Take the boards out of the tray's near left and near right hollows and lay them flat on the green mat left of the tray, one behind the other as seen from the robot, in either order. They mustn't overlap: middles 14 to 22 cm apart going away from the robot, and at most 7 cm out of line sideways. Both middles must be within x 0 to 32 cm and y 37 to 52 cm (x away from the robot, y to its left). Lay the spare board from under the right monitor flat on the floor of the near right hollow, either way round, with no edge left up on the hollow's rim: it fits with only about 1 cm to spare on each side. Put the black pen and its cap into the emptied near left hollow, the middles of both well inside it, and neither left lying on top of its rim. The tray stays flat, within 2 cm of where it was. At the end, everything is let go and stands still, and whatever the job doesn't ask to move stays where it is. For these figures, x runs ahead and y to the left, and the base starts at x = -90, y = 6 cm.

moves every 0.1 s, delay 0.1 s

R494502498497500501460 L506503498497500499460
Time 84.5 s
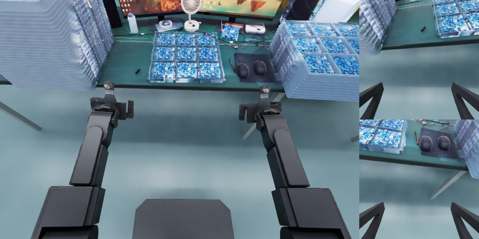C559 R574636344512556582599485496099e575608228 L434632348492554584599515499099e426608231

R488501498495500502460 L513504498494501498460
R476503497492501504460 L524506496491502497460
R467503495490501505460 L536507495489503496460
R460502495490499506473 L544504497489503495474
R461499497490499506489 L543502499489503495491
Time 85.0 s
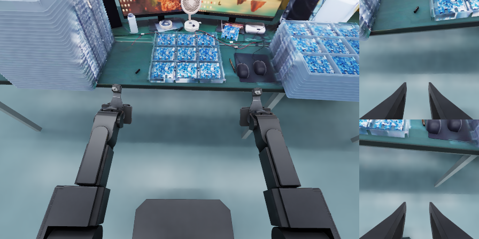C559 R563642339509572568600491496022e569609229 L443639343496572570599511495021e429609233

R474495503494500504500 L530497503494502496500
R473495503494500504500 L529499501493502496500
R470500498490501504500 L533505497488502496500
R472499500493500504500 L531503501493502496500
R469499501493499505500 L533503501492502496500
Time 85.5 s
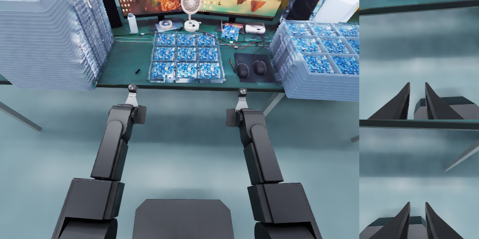C559 R549644336503583555600499496022e561610232 L457641340502582556599504490021e437610237

R471503497489500505500e490499516 L532510494487502496500
R474502500493500504500e495498515 L530506499492502496500
R470501501493499504500 L533506499491502496500
R468505496488500505500 L534509495487502496500e510497520
R471502500492499504500 L531506499491502496500e505496518
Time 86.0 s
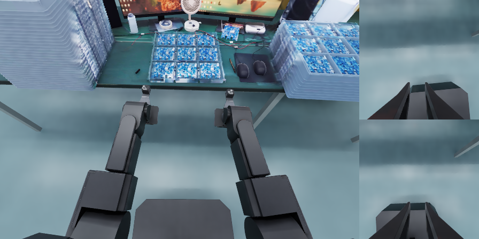C559 R538648332497593537600506493022e556610237 L469646335508593537599496489021e443610242

R470502500492499504500e493497517 L530506499491504497500
R474504496490501504500e497496518 L530509496488502496500
R477503499492498503500 L532507498490502496500
R481502500494499503500 L530503499492502497500
R480501500494500503500 L522504499493502498500e501495516
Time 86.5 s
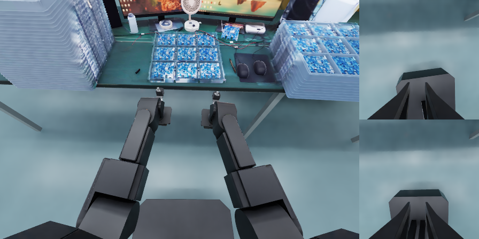C559 R526651329491597523599511491022e552609243 L480650333512597521599490487021e447608248

R479500500494500503500e500496516 L521504499494502498500e497495517
R484499503496500502500e507495517 L514503500496503500500
R494499504498498499500 L505503502497501500500
R500500503498499500500 L505503501497500500500
R499501502498500500500 L508501501497500499500e494495513
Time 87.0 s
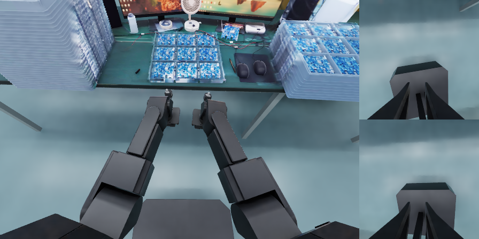C559 R518652327486598515598516490022e551608247 L487652331516598512598486487021e448607253

R497500503498500500500e510496514 L510500502497501499500e492495514
R494499503498500501500e511495516 L503501503498503502500
R500498506499498498500 L500502503
R502498505 L499501502
R503497505 L499500503e491496510
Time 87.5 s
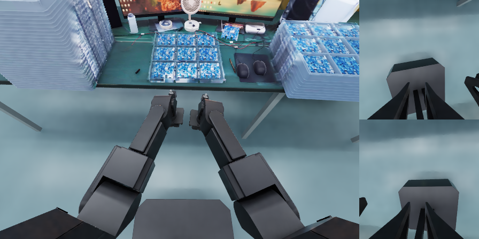C559 R515653327484598511598517489022e553607250 L492652330518598508598483486021e447606256

R502496504e510497509 L499499503e490496510
R503497505e510497509 L494498505501501503500
R506497506 L496498506
R502498502 L498498505
L499498504
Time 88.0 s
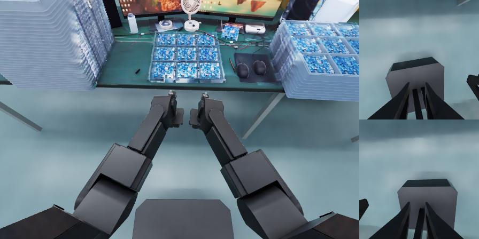C559 R515653327485598512598516489022e555606252 L492652330518598507598483487021e445605257

hold
hold
hold
hold
B505500501
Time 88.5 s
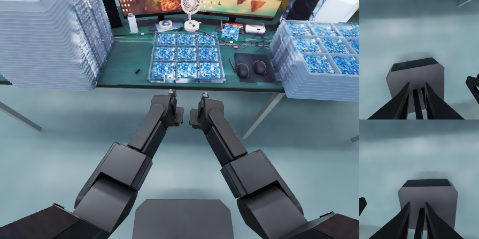C559 R516653327485598511598516489022e555606252 L492652331518598508598483487021e445605258

B510501501
B515502502
B519502502
B520503502
B521503502
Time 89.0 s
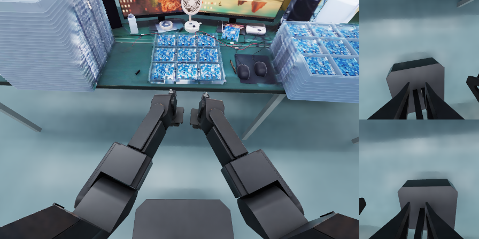C559 R516653328485598511598516489022e555606252 L492652331518598508598483486021e445605258

B521503502
B521504502
B521504502
B520504502
B520504502
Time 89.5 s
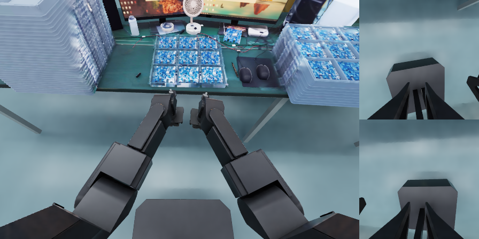C559 R516653328485598511598516489022e555606252 L492652331518598508598483486021e445605258

B520503502
B520503502
B521503502
B521504502
B521504502
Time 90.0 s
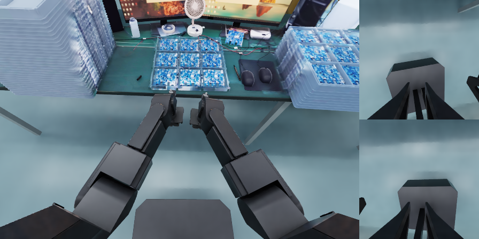C559 R516653328485598511598516489022e555606252 L492652331518598508598483486021e445605258

B521504502
B521504502
B521504502
B520504502
B520503502
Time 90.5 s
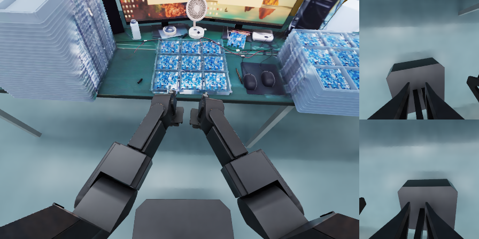C559 R516653328485598511598516489022e555606252 L492652331518598508598483486021e445605258

B520503502
B520503502
B521504502
B521504502
B521504502
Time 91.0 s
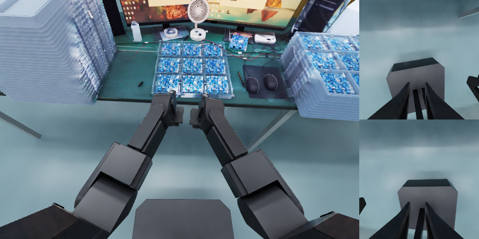C559 R516653328485598511598516489022e555606252 L492652331518598508598483486021e445605258

B521504502
B521503502
B521503502
B521503502
B520504502
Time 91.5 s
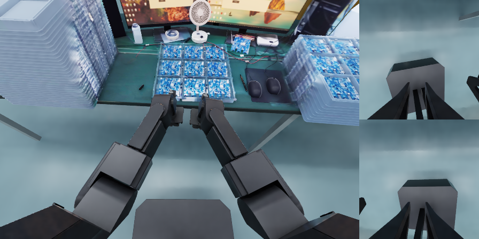C559 R516653328485598511598516489022e555606252 L492652331518598508598483486021e445605258

B520504502
B520504502
B520504502
B521503502
B521503502
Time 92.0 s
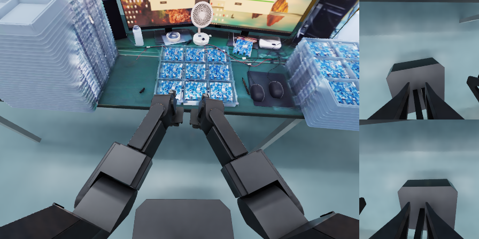C559 R516653328485598511598516489022e555606252 L492652331518598508598483486021e445605258

B521503502
B521504502
B521504502
B521504502
B521504502
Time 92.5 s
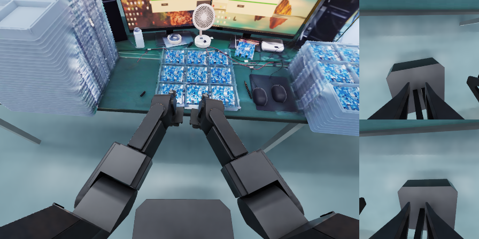C559 R516653328485598511598516489022e555606252 L492652331518598508598483486021e445605258

B521504502
B520503502
B520503502
B520503502
B520504502
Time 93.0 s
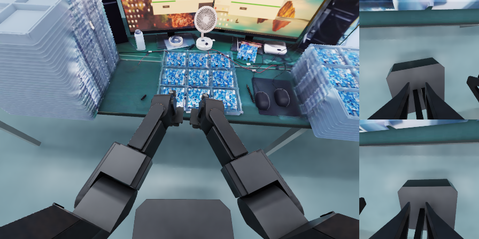C559 R516653328485598511598516489022e555606252 L492652331518598508598483486021e445605258

B521504502
B521504502
B521504502
B521503502
B521503502
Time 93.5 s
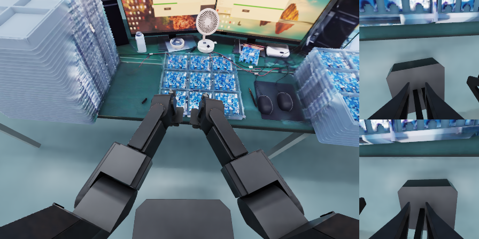C559 R516653328485598511598516489022e555606252 L492652331518598508598483486021e445605258

B521503502
B521504502
B521504502
B521504502
B520504502
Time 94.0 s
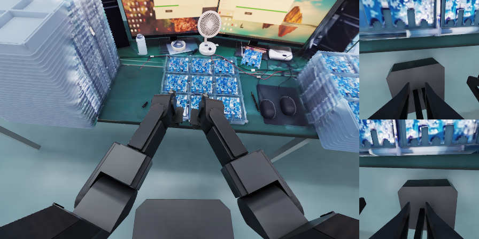C559 R516653328485598511598516489022e555606252 L492652331518598508598483486021e445605258

B520503502
B520503502
B521503502
B521504502
B521504502
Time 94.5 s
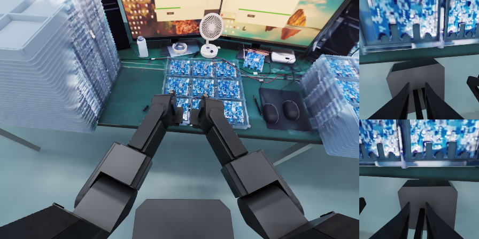C559 R516653328485598511598516489022e555606252 L492652331518598508598483486021e445605258

B521504502
B521504502
B521503502
B521503502
B520503502
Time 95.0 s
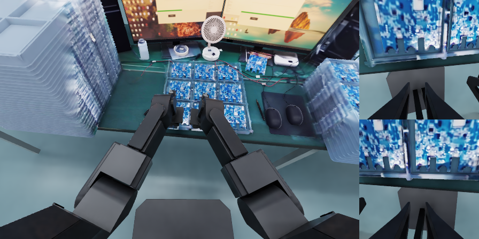C559 R516653328485598511598516489022e555606252 L492652331518598508598483486021e445605258

B520504502
B520504502
B521504502
B521504502
B521503502
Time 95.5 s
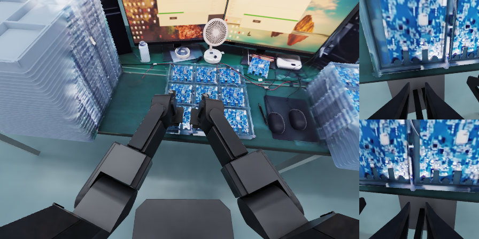C559 R516653328485598511598516489022e555606252 L492652331518598508598483486021e445605258

B521503502
B521503502
B521504502
B521504502
B521504502
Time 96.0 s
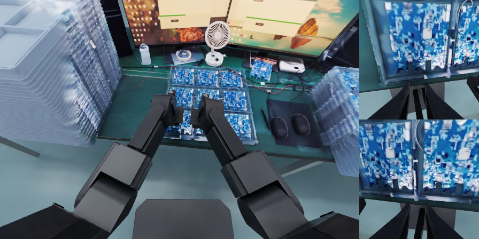C559 R516653328485598511598516489022e555606252 L492652331518598508598483486021e445605258

B520504502
B520503502
B520503502
B520503502
B521503502
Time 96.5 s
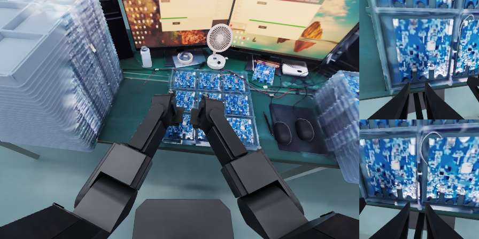C559 R516653328485598511598516489022e555606252 L492652331518598508598483486021e445605258

B521504502
B521504502
B521504502
B516503501
B511502501
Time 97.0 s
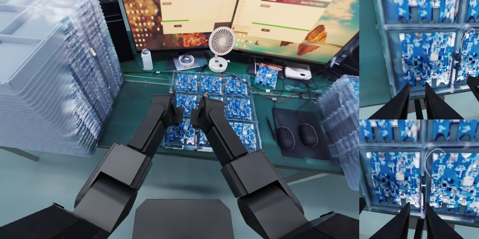C559 R516653328485598511598516489022e555606251 L492652331518598508598483486021e445605257

B506502501
hold
hold
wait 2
R494506500 L494506499
R487512498500498500500 L488512497499499500500
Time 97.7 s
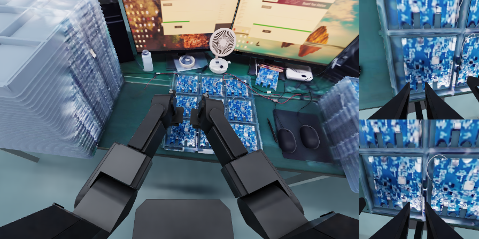C559 R516653328485598513598516489022e554606252 L491652331518598509598483486021e445605258

R484522496 L484518497
R481526495e494497508 L487522495499498500500
R486526495e498497509 L492520494e490499500
R496523500499498498500 L496518493497499500500e491498502
R500517502 L494511497
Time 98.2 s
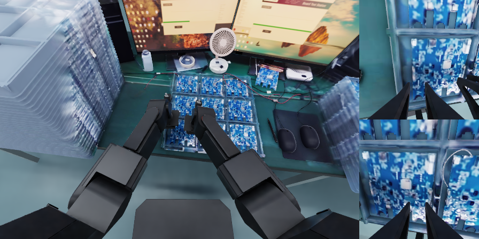C559 R511664327485598512598516491022e553606254 L486660330517598508598484488021e442605258

R499514500 L500503499
R499511501 L502499501
R499513499e502497507 L502498502
R498513495e503497506 L502498502
R501513493497499498500 L502498502e495497505
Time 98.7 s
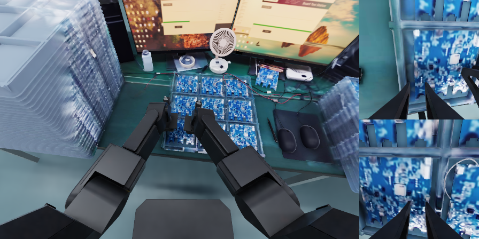C559 R510666329484598514598517491022e553605256 L486661329516598507598484488021e440604258

R501511493 L502498502e494497505
R500510493 L498498503
R500509493 L499499502
R499509493 L499499501
R499506494e504498504
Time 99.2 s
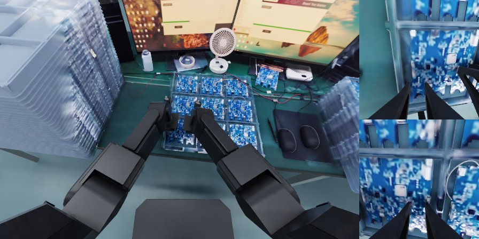C559 R509666329484598514598517491022e554604257 L487661329517598507598484488021e439604259

R499505494e505498505
R502500494498498498500 Le493497505
R503495495 Le493497505
R504490498 L500498500
R502488499 L502497499
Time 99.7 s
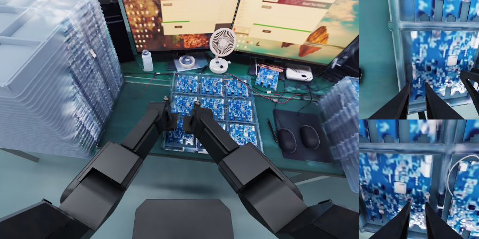C559 R510664328485598511598516491022e556604258 L486661330517598507598484488021e438603260

R501491499 L503496500
R501495498 L502499500
R503498497e509498502 L503503500
R503503497e508498503 L502505499
R503505500 L502507499e496498504
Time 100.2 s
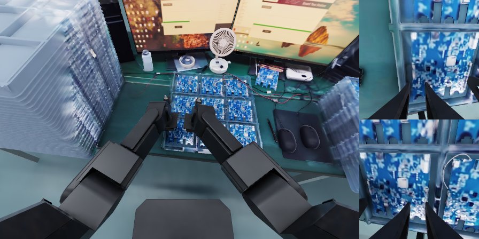C559 R510662327485598511598516491022e558603259 L486661330517598508598484488021e438603261

R500506500 L502509498e496497504
R499508498 L500509498
R498506498 L498506498
R498503498 L499504497
R498502498 L500502497
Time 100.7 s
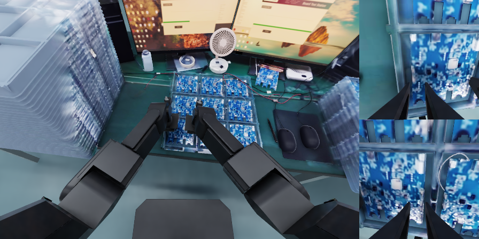C559 R511663327486598511598515491022e559603259 L487663330517598508598485488021e438602261

R498502499 L500502498
R497501499 L500502498
R497501499 L500502498
R499501499
hold
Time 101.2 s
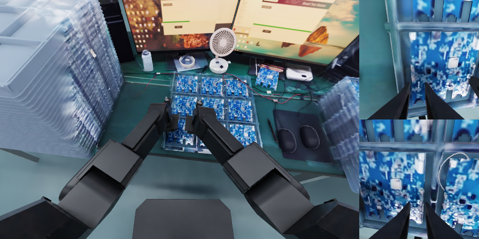C559 R511664327486598511598515491022e559603259 L487663330517598508598484488021e437602262

hold
hold
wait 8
R499500503 L500500503
R499501505 L501499505
R499501506 L501500506
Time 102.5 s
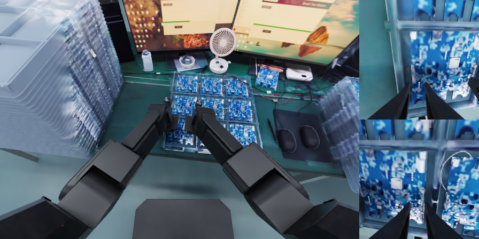C559 R511665326485598510598516491022e558603259 L486664330516598507598485489021e437602262

R500500508 L503501505
R500501506 L504503502
R501502504 L505504500
R503501504 L504503500
R503501504 L503502501
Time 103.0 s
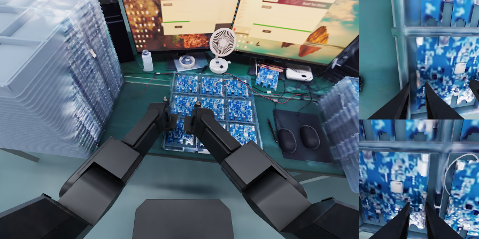C559 R510666327485598510598515491022e557603260 L485665331516599507598485489021e437601263

R504501504 L503501501
R505502503e507497505 L502502501
R505503503e507497506 L503503501
R508504503 L503504500
R511506503 L503504500
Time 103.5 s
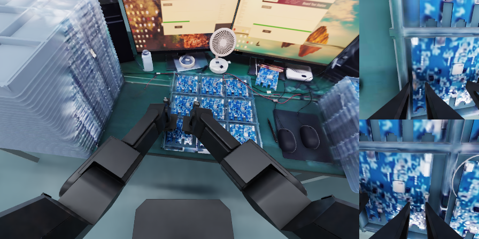C559 R508666328483598510598518492022e557602261 L485666332516598508598485488021e437601264

R510507502 L503505499
R511509501 L503506499
R510511501 L502507498
R510510501 L502505498
R511510500 L502503497
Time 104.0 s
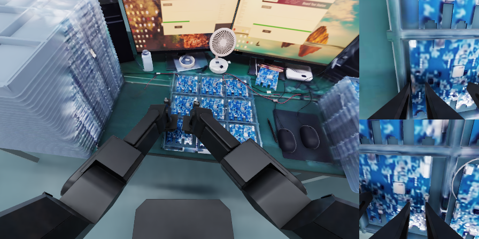C559 R508666329483598511598518492022e557602261 L486667332516598508598485488021e438601264

R511509498 L502503497
R511509498 L502504497
R511509499 L501504497
R511508499 L499504497
R511509499 L499504497
R511509499 L499504497
R511509499 L500504497
R511509499 L500504497
R511509499 L500504497
R511509499 L500504497
R511509499 L499504497
R511509499 L499504497
R511509498 L500504497
R511502498 L500496497
R511495499 L499489497
R509491501 L502484500
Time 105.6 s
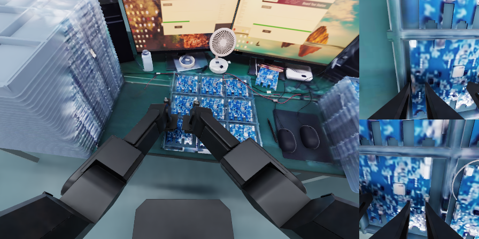C559 R508666328483598510598518491022e557602262 L486667332516599506598485489021e438601264

R508488504 L504482502503500498500
R504489505 L502486502
R502491506 L499491501
R504498505 L498498499
R504502504 L498502499
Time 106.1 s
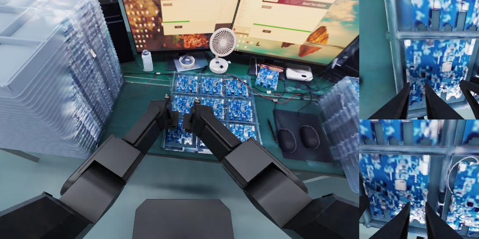C559 R509663328484598509598517490022e558602262 L487662332518598507598483489021e438601264

R504501504 L498502499
R505500503 L498501498
R505499503 L499500498
R505499504e506497505 L499500498e496499501
R505499504e506497505 L499500498e496499501
